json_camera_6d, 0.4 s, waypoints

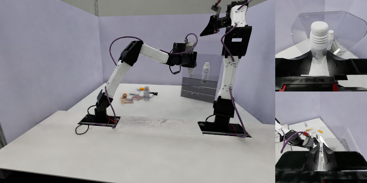R 403 -362 910, -79 -3 62, 59 -32 74, 9. L 376 -190 1004, 73 -20 66, 68 25 -68, 44. Camera 403, 0 -95 -32
{"right": {"position": [0.403, -0.362, 0.910], "rotation": [-0.177, -0.947, -0.267, 0.591, -0.319, 0.741], "gripper": 0.009}, "left": {"position": [0.376, -0.190, 1.004], "rotation": [0.030, -0.947, -0.319, 0.684, 0.252, -0.684], "gripper": 0.044}}

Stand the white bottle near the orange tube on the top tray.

{"right": {"position": [0.403, -0.363, 0.909], "rotation": [-0.172, -0.945, -0.279, 0.577, -0.326, 0.749], "gripper": 0.000}, "left": {"position": [0.401, -0.210, 1.032], "rotation": [-0.046, -0.930, -0.364, 0.704, 0.228, -0.673], "gripper": 0.029}}
